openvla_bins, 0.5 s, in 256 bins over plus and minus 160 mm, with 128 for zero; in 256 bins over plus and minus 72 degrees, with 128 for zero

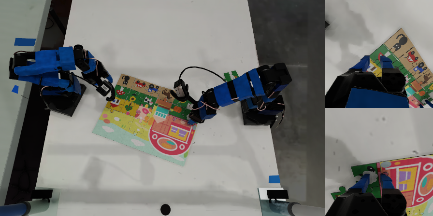R 95 41 651, -23 38 90, -43 78 -45, 18. L -182 -89 656, 19 31 93, 85 -53 1, 17. Camera 636, 1 -37 -93

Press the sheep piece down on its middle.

117 122 109 128 128 128 39 128 128 128 128 128 128 39
